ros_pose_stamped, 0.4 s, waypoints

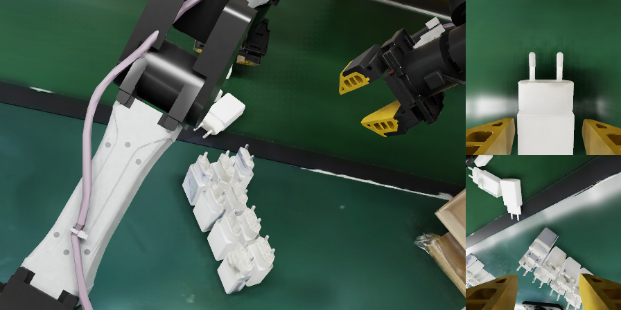R 330 -119 188, 12 42 -90, -49 -77 -42, 43. L 529 28 22, 31 0 -95, -2 -100 0, 47. Camera -173 159 704, 58 -18 -79, 6 -96 27
right_pose: {position: {x: 0.3295, y: -0.1188, z: 0.1877}, orientation: {x: -0.939, y: 0.260, z: 0.000, w: 0.223}}
right_gripper: {position: 0.0433}
left_pose: {position: {x: 0.5289, y: 0.0282, z: 0.0219}, orientation: {x: 0.988, y: -0.011, z: 0.154, w: 0.001}}
left_gripper: {position: 0.0475}

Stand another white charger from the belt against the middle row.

right_gripper: {position: 0.0444}
left_pose: {position: {x: 0.5314, y: 0.0291, z: 0.0205}, orientation: {x: 0.987, y: -0.011, z: 0.158, w: 0.002}}
left_gripper: {position: 0.0485}
